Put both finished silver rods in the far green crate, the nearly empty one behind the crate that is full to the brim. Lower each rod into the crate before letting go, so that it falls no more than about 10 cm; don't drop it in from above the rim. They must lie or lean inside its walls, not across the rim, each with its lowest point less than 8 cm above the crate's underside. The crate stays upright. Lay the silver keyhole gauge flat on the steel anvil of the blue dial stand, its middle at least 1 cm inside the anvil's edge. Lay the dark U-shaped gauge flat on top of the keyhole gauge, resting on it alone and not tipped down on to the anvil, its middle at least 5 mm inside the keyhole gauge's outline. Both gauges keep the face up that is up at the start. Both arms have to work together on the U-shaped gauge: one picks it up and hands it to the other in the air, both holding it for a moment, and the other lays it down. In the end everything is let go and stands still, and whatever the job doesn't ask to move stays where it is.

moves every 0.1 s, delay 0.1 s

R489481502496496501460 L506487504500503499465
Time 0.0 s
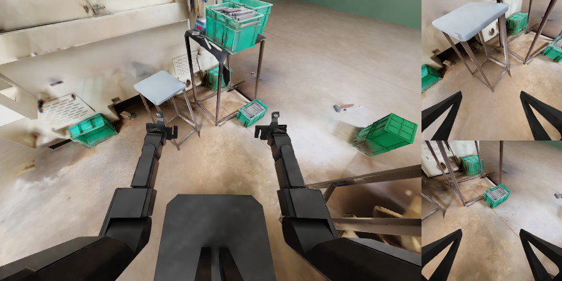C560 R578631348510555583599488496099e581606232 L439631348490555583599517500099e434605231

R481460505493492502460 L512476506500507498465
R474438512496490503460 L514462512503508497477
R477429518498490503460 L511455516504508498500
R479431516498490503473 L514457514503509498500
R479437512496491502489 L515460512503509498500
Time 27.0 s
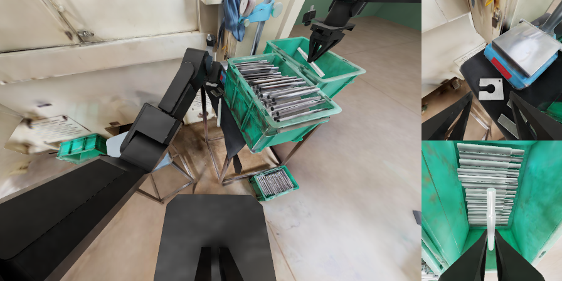C560 R586556367502600495592500539012e602488295 L496578380526569568594500465063e440577292

R505517502e504514503
R505511503e504512501
R501508505502502502490
R502508505
R502506505
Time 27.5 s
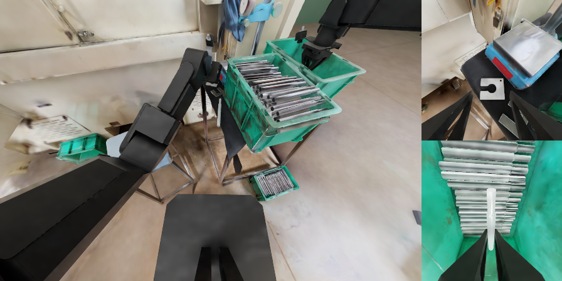C560 R588568366503600493592500539012e603494296 L496578380525569568594500465063e439577292

R501504505 Le496496503
R501502506 Le495495503
R501502505 L499499501
R501502505 L500497501
R500502505 L501498501
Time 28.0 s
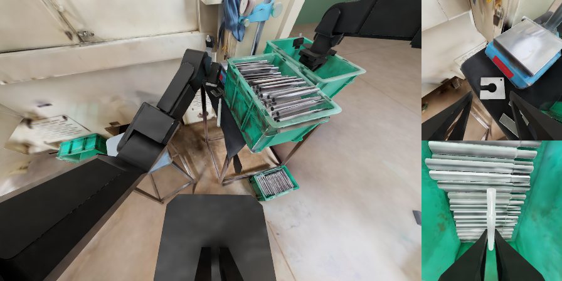C560 R588572366502600493592500538012e603497297 L496578380525569567594500465063e438576292

R500501505
R500498505
R501495505
R501494506
R500494506
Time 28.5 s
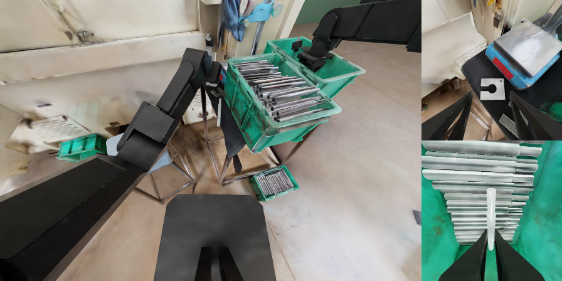C560 R588574366502600493593501538011e603498297 L496578380525569568594500465063e438576293

R500495504
R499496502
R498497502
R498498502
R499498501
R499498501
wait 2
L501506503
L502512505500499501500
L502516505
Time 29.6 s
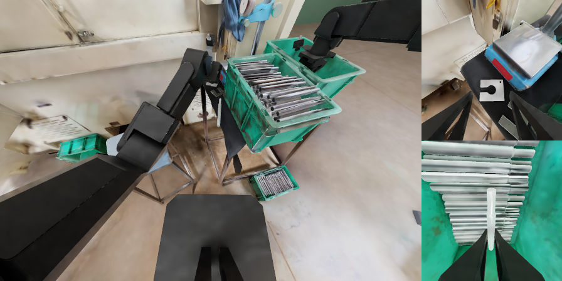C560 R589574367502600494593500537011e603498297 L496578381525568569594500465063e438576293

L502515503
L504512502
L505511501
L505513500
L504513500
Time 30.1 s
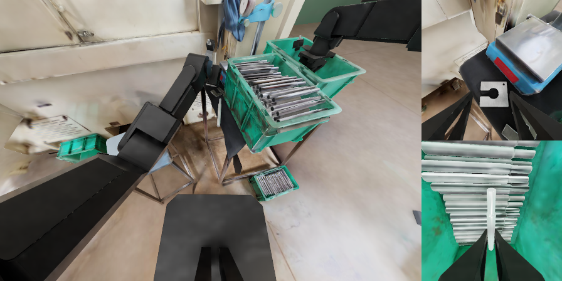C560 R589574367502600494593500537011e602498297 L496582383524568569594500467063e439576293

L503514500
L503512500
L503509499
L504507498
L504506498
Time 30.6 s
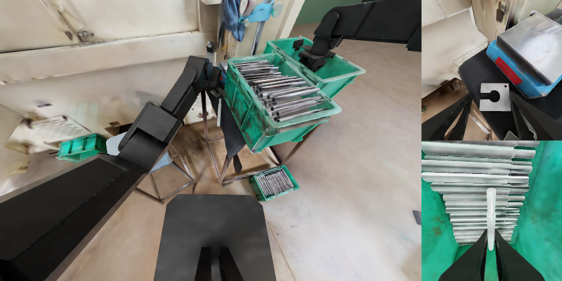C560 R589574367502600494593500537011e602498297 L496584384524568569594500467063e439576293

L504506498
L503506498
L503506498
L502504498
L501504498
L500504498
L500503499
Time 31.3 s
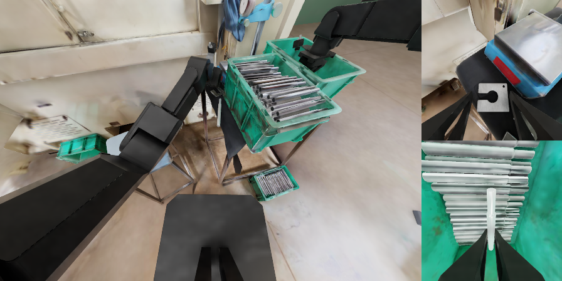C560 R589573367502600494593500537011e602498297 L497585384524569569594500466063e440576293

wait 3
L500501500
L500502500
L500502500
L500502500
hold
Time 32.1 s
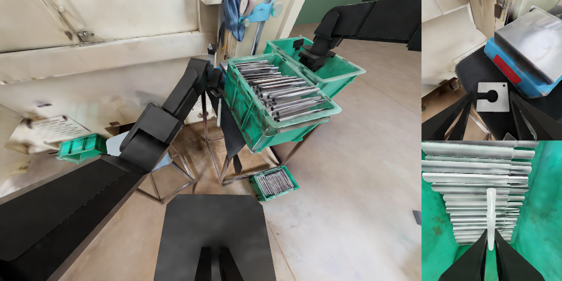C560 R589573367502600494593500537011e602498297 L497585384524569568594500466063e440576292

hold
hold
R500500500500500500514 L500501499500500500460
R500500500500500500512 L500501499500500500460
R500500500500500500510 L500501499500500500460
L500500500500500500471
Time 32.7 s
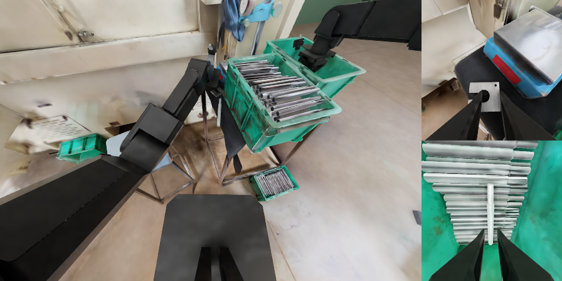C560 R589573367502600495593500537021e602497297 L497586384524568569594500466024e440576292

R500502499 L500500500500500500483
R500503499 L500500500500500500484
R500502499 L500500500500500500484
R500487498
R500472497
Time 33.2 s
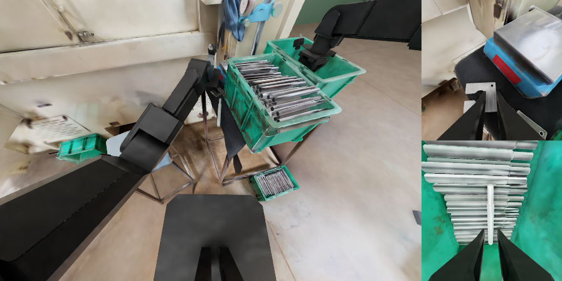C560 R589573367502600494593500537022e603497297 L497586384524568569594500466017e440577292

R499462499
R497460499 L499494500
R496464496 L499488500500502500490
R497468495 L498485501
R490465490 L498476503501506499490
